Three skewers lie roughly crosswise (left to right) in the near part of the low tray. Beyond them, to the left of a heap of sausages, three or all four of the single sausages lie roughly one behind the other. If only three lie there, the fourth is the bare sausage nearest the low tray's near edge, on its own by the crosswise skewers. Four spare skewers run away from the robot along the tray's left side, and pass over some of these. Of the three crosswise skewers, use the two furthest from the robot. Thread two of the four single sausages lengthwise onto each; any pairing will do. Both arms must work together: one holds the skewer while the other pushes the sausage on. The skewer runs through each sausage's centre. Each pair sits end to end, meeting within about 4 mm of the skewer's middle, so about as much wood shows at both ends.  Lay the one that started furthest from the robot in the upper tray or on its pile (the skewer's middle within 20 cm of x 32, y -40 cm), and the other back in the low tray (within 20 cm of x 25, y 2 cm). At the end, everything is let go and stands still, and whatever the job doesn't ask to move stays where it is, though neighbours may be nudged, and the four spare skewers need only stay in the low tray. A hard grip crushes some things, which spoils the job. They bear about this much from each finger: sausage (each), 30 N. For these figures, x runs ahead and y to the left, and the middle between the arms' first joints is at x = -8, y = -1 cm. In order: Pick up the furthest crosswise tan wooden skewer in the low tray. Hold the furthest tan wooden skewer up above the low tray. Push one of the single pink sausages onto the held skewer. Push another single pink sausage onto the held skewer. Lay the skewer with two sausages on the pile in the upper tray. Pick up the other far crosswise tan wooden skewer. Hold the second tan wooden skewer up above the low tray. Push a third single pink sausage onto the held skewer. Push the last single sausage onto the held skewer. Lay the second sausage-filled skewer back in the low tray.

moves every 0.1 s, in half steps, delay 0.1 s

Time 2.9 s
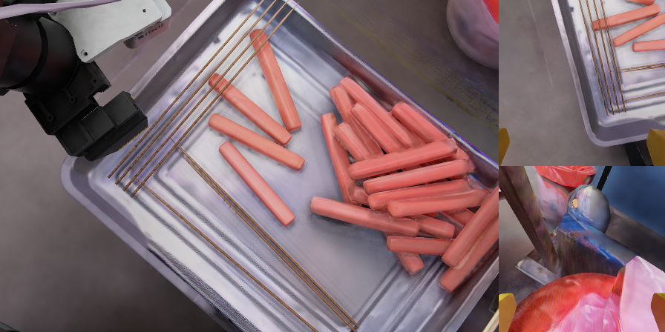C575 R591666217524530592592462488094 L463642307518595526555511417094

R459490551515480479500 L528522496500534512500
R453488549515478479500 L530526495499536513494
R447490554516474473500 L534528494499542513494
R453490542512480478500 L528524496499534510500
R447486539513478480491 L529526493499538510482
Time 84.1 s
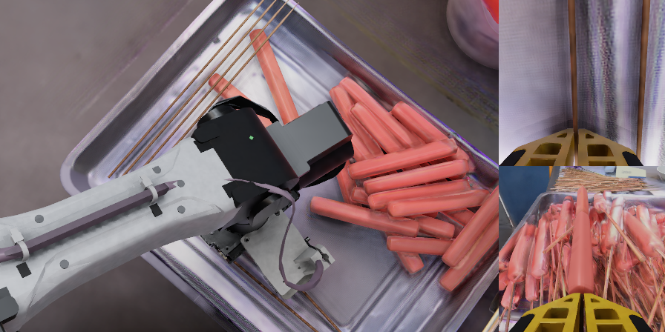C575 R568599243556532576580499441001 L495688281497600500426498433001

R499504498 L496502498499500498507
L496502498
L496502498
L496502498
L496502498
hold
L496502498
L496502498
L496502498
R500500500500500500522 L496502498
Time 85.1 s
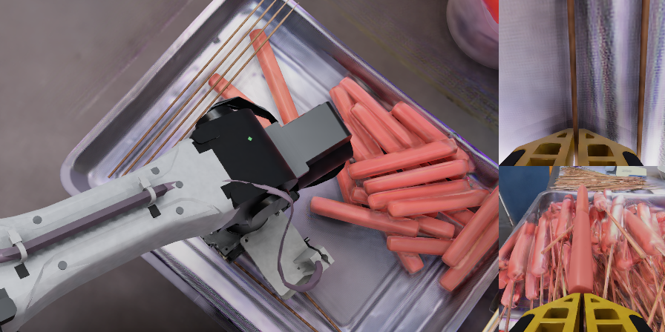C575 R568599243556533576581499441001 L495688281498600500425499433002

R500500500500500500522 L496502498
R501500502500502500514 L496502498
R505498504 L496502498
R505498504 L496502498
R505498504 L496502498
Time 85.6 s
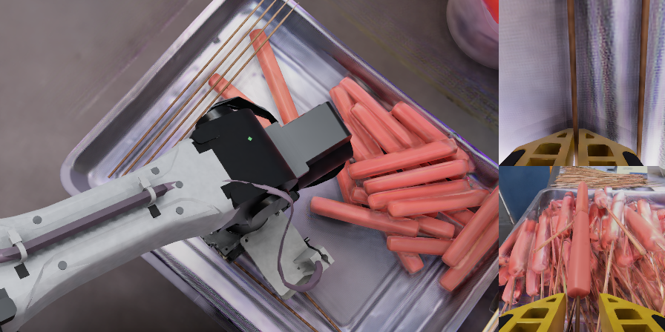C575 R567600242556534576581499441022 L495688281498600500425499433002

R503490501 L496496498
R500482500 L498490497
R495458496 L499476496501500502500
R488436493503498498500 L502460496
R471418500510492489511 L504438499508500505500
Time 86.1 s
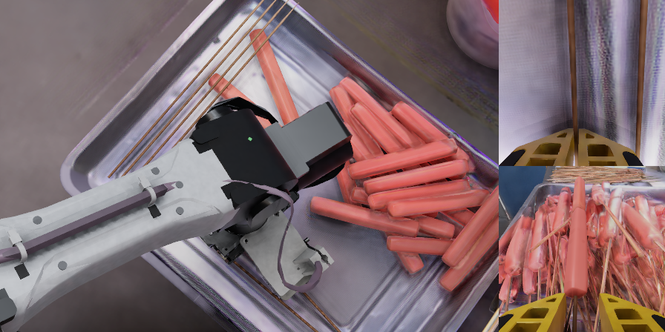C575 R568599242556538573580498440022 L493687279494600499425495434002

R457412507514484481511 L515420509517500504500
R444424517515478476513 L515422516517498501500
R441436527514476470508 L509434521517498501500
R456450521510484472500 L503452519513496498500
R458460520508486471500 L486460523511498498500
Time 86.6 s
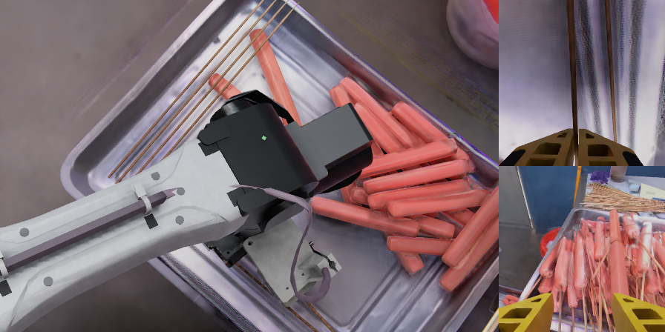C575 R557588248547527584588494453039 L494678279490599504425495434002

R451466524505484468500 L468462528507498496500
R456472524503484472500 L467460526506500494500
R456480521500486471500 L446460535506500494500
R451482524502486470500 L429466534504502495500
R442484528504484469500 L413470535
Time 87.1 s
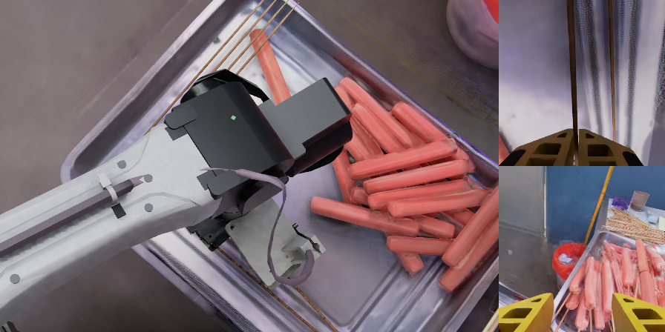C575 R544583254537517592592480467039 L487674285491599507426498432002

R465488516501492476500 L438474521
R460492516500490474500 L440472522503504498500
R445492519503486472500 L434472524502500496500
R436494523503482472500 L426468526
R433506522501484468500 L438460521503492491500
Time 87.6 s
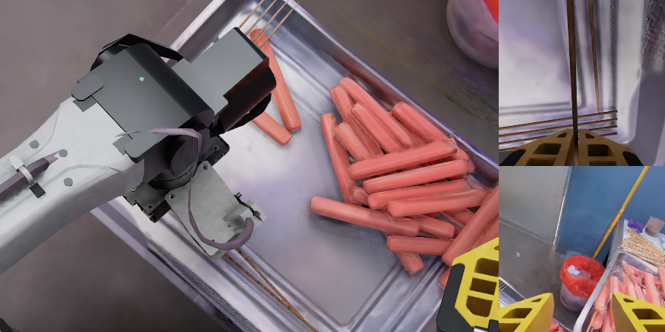C575 R533583259529511595592468476039 L475671291491599508428499431002

R430510521503484467500 L450456518503488486500
R429514520501484466500 L457454514502482484500
R432522516503484465500 L467450512501480480500
R432530516503482465500 L477444515505478478500
R434532512503482465500 L483438518507478474500
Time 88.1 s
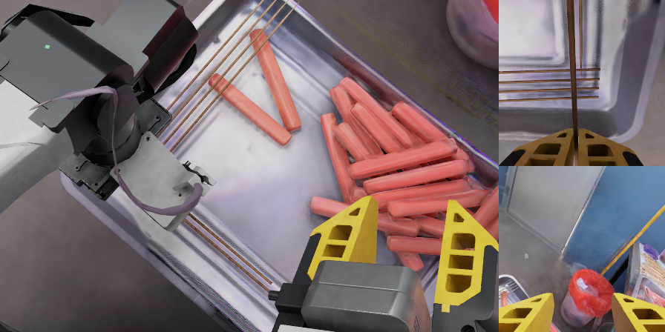C575 R517588266518505598587453487039 L464666295494600507437502423002

R439536509505480463500 L490440514508482476500
R442544507508480464500 L494448509507486478500
R446546504506478465500 L497454507507488481500
R451548501509476466500 L501462504507490486500
R454546499511472466500 L504464502507494488500
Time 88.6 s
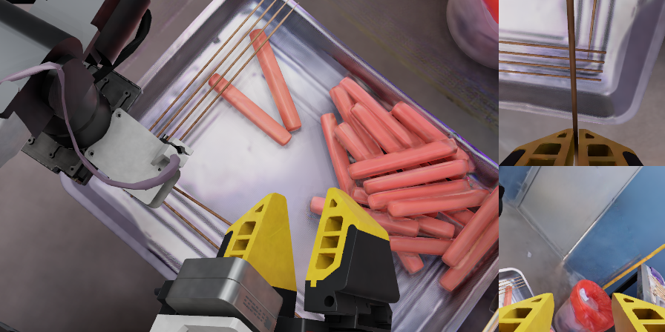C575 R505601270508501600577436494039 L461661297501600509445508417002

R462542496511472469500 L503466501505496490500
R467546497513470465500 L504468502505496490500
R474550500516466466500 L504470502505496490500
R483536499515472471500 L504470502505496490500
R484538498514468467500 L503476501506496491500
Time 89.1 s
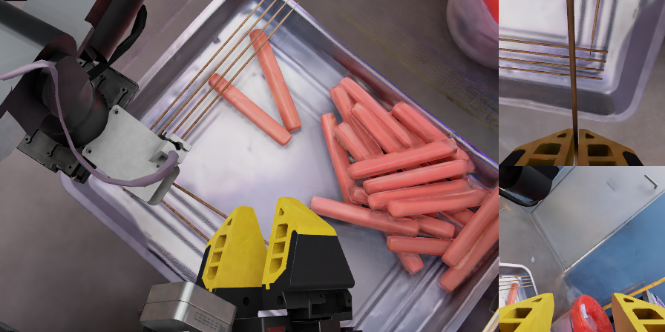C575 R500616271493496600564424501039 L461660297503600509446509416002

R491540497519464466500 L502484499503498493500
R499550496520460461500 L500492500
R498554494519456456500
R498550487519452456500
R500546481519448456500
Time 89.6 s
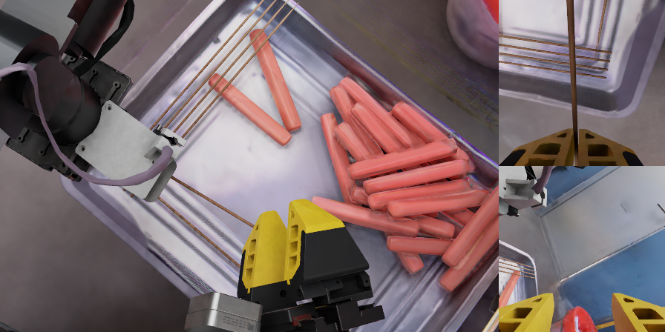C575 R505631274477494597547412505039 L461657297506599511448513416002

R504544473518446457500
R506544465518444457500
R490524466515452469500
R491526461514452470500 L507502496
R504534459514454470500 L515502493
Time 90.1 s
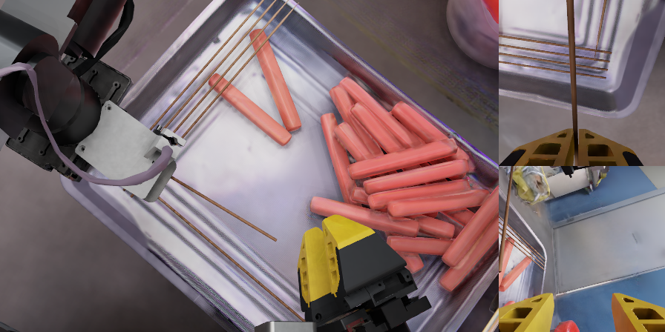C575 R512643272456497590526404509039 L461657297506599511448513416002

R513536461512460471500 L516502492
R507536455515458471500 L528502484
R504528452519462474500 L534502478
R506530453515466476500 L534502478
R500526457515468479500 L527502483
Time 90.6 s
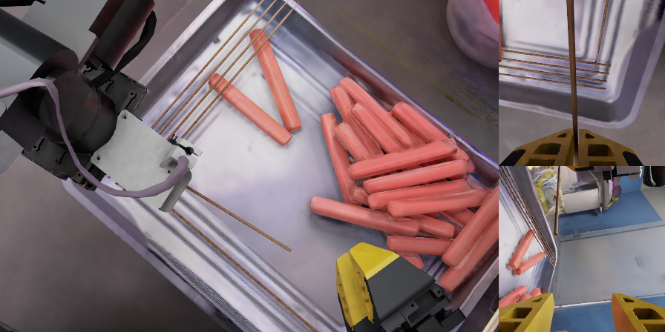C575 R520653266442501581511401509039 L466657294507599511447513416002

R495510467513474484500 L517502489
R491506472513478487500 L518502491
R494502476514482489500 L520502490
R497504478512486490500 L520502490
R500506481508488490500 L516504492503498505500
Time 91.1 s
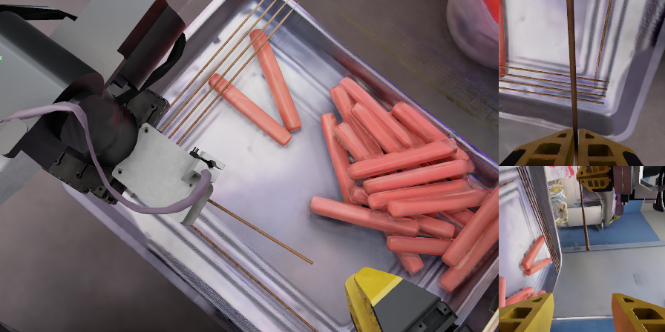C575 R521655262435501576505400505039 L470657292508599510448513416002

R501502483508490490500 L515504493503498505500
R500500486509490492500 L511504495503498505500
R497498488509492492500 L512504497502498506500
R495498489508492495500 L514504496502498506500
R495494492508494495500 L511504498502500506500
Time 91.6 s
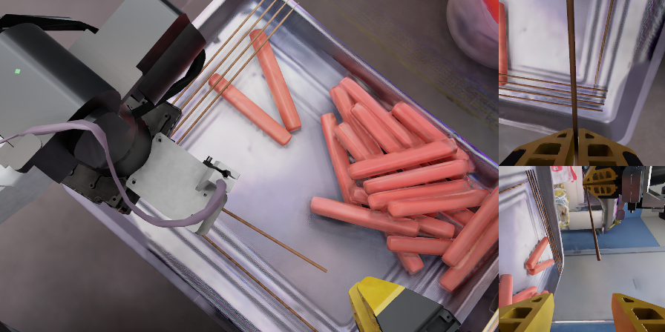C575 R522657261433501574503400504039 L473656290508599511448513416002

R496494493507494496500 L504506499502500506500
R497494495505496497500 L501506502503500505500
R497494495505496497500 L502506503503500505500
R499494496505496497500 L501506502502500506500
R499494496505498497500 L500506500502500506500
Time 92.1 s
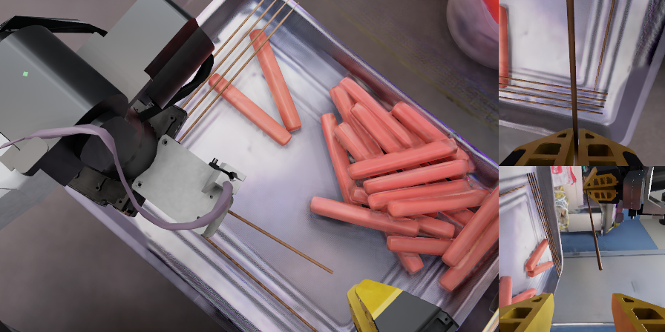C575 R522657260432501574502400503039 L473656289508599511449513415002

R499496498 L501506502
L499504503
L498504501
hold
hold
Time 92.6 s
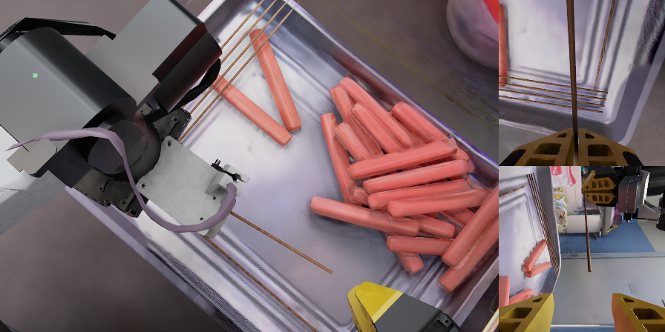C575 R522656260432500573501400501039 L473657290506599512448513415002

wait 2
L503502498
L505502497
L510502493
L515502493
L521502489
L525500486
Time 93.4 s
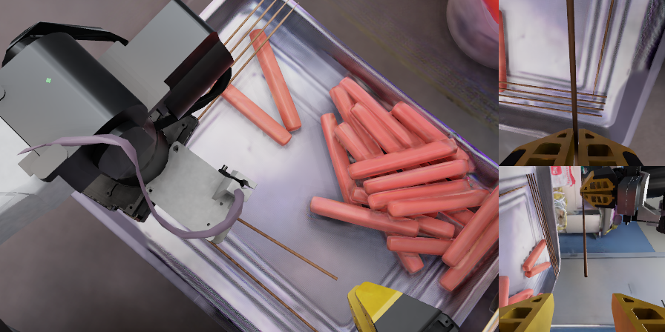C575 R522656260432500573501400501039 L475657288505599511447512416002

L529498486
L530496488
L522494493
L518494495
L518494495
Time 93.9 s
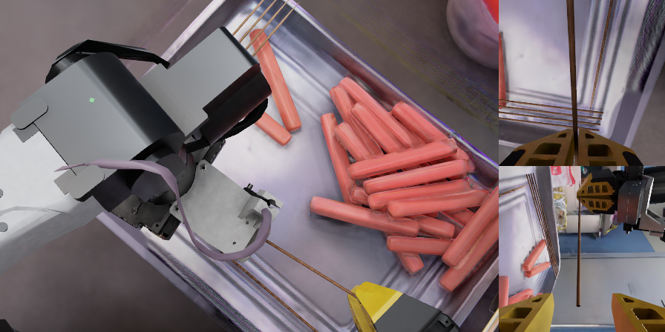C575 R522656260432500573501400501039 L480658284504599510447510416002

L521494496
L516494499
L516494499
L518494498
L518494498
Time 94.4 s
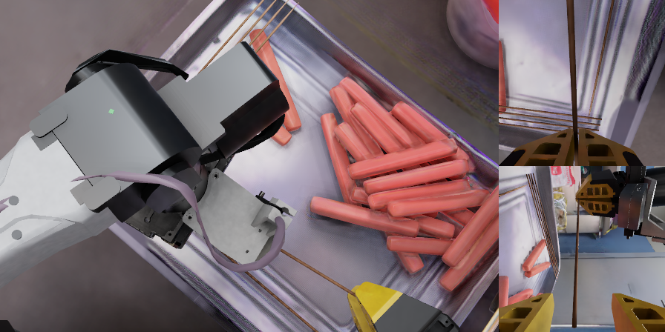C575 R522656260432500573501400501039 L483659283504599510447510416002

L517494501
L516494502
L512492504
L510492505
L509492506
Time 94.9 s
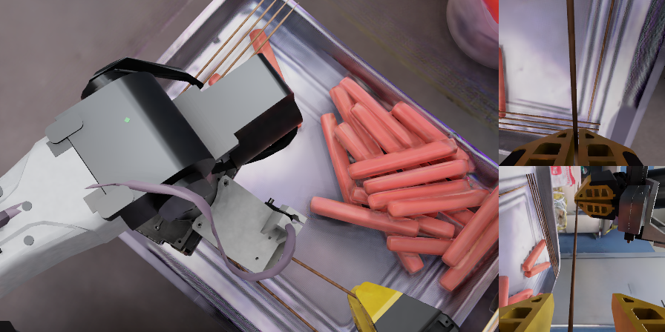C575 R522656260432500573501400501039 L484659281503599510448510415002

L509492506
L507492507
L507492507
L506494506
L502496503
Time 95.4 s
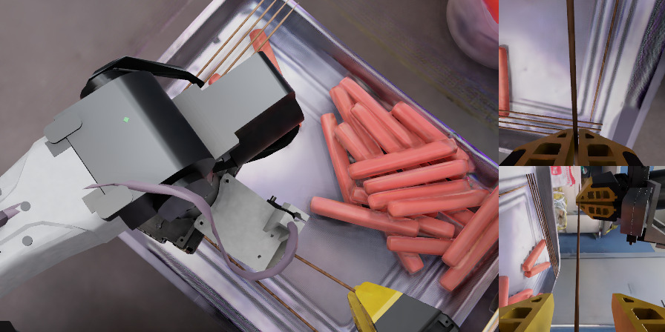C575 R522656260432500573501400501039 L485658282505599510448511415002

hold
hold
hold
R500500500500500500461
R500500500500500500461
R500500500500500500486
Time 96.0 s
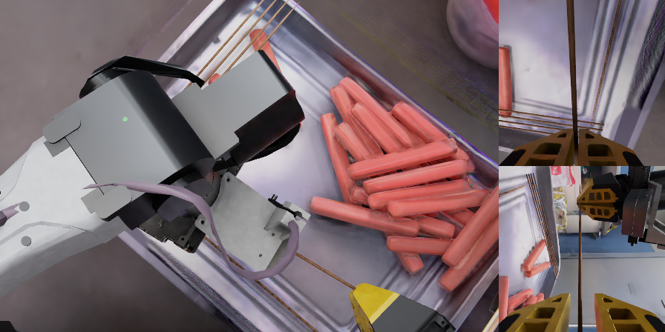C575 R522656260432500573501400501008 L485658282505599511448512415002

hold
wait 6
L500502500500502500523
L500502500500502500523
L499502498500500500512
hold
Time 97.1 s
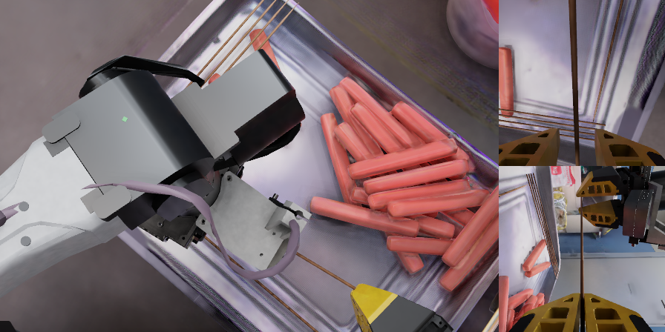C575 R522656260432500573501400501001 L486658282505599511448512415023

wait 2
L499494498499500498500
L499486498497502495500
L503470505493502490500
L509454513491502487500
L526456536491502487500
L541470552491504489500
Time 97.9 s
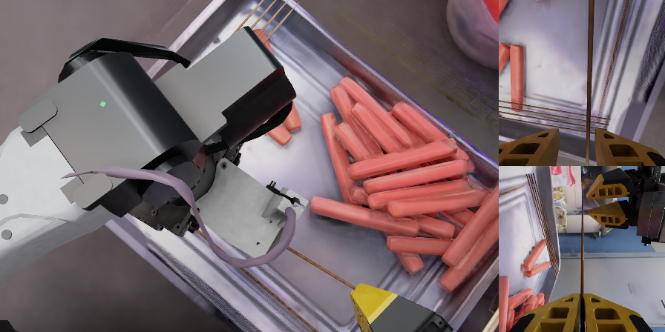C575 R522656260432500573501400501001 L486651286511599511449515415023

L534490538490504495500
L533506540490506499505
L536512548490508499505
L535516551493506500500
L531538547491510504500
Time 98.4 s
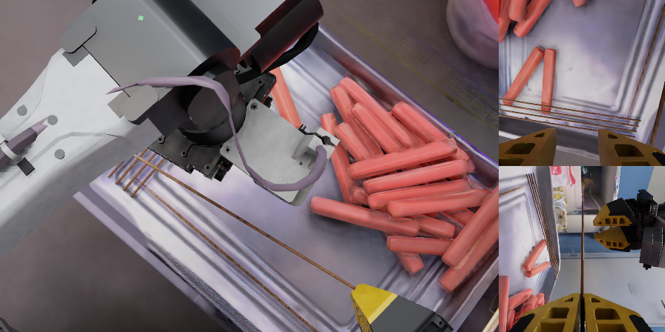C575 R522656260432500573501400501001 L494652297511599508447513416027

L530550542490514507500
L527552542490514507500
L526562540490514507500
L524560537490514507500
L521556532492514505500
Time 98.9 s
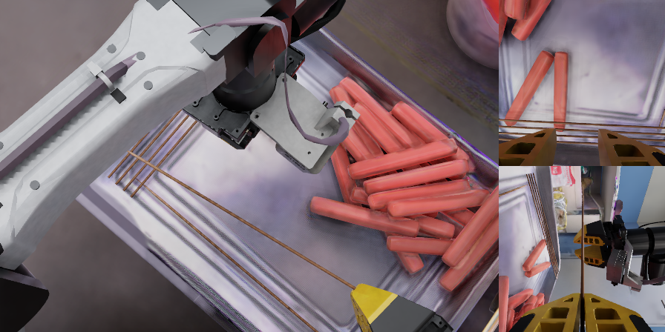C575 R522656260432500573501400501001 L498662304505600503441505420027

L516544525492512503500
L513536520494510502500
L512532518496508501500
L511532517496506501500
L507530515494504502500
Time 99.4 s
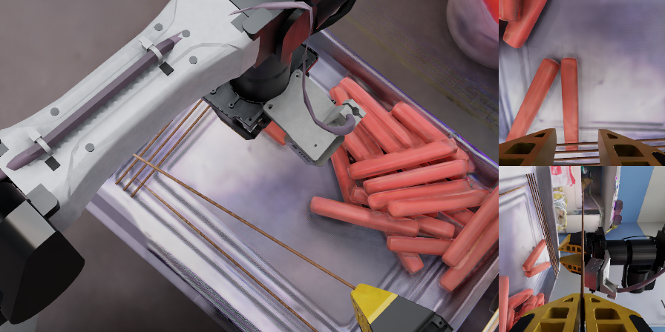C575 R522656260432500573501400501001 L501671309502600500435501424027

L505526511494502502500
L506524513
L507518510497502499500
L505520508
L503522508
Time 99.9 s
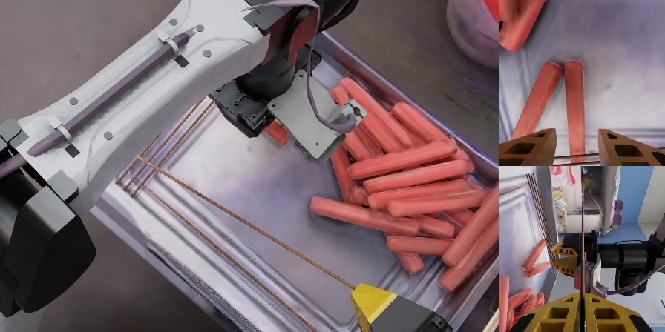C575 R522656260432500573501400501001 L501674310501600499434500425027

L501524504
L498524501492500503500
L494524499492500505500
L494522499492500505500
L494518499494498502500
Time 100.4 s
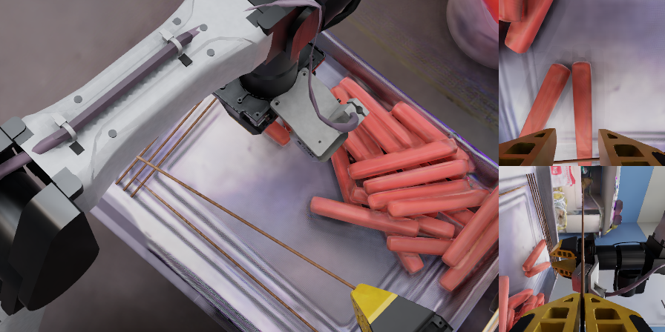C575 R522656260432500573501400501001 L502675311501600500433501426027

L497514499
L493512497494498502500
L495512496494498502500
L498512497
L499510496
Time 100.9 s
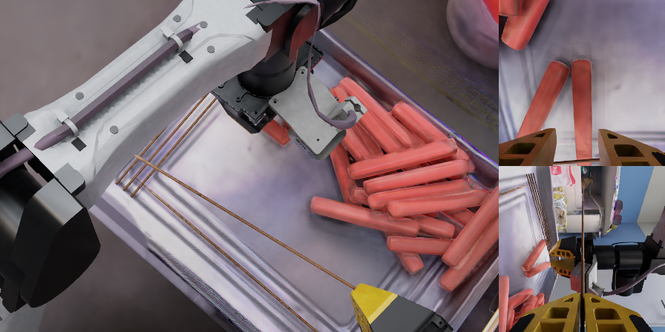C575 R522656260432500573501400501001 L502676311501600499433500425027

L499508496
L499504496
L499502496
hold
hold
